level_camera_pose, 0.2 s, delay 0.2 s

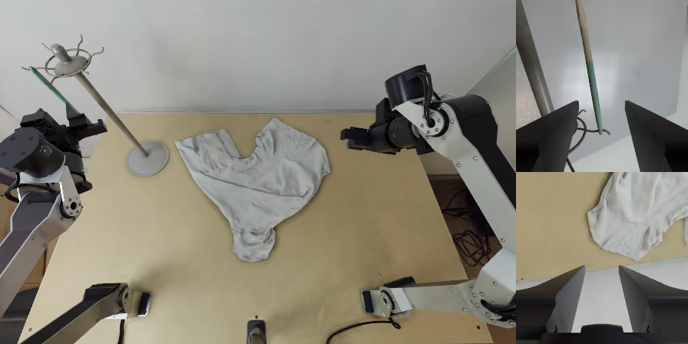R 255 462 314, -11 90 41, -99 -15 5, 41. L -438 372 341, -47 0 88, -87 -12 -47, 46. Camera 702, 1 89 46, 100 -1 0
R564615328489590541401485505041 L391593335453500588413488453046

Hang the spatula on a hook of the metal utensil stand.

R564615329489590541401485505042 L392593331452500588413488453046
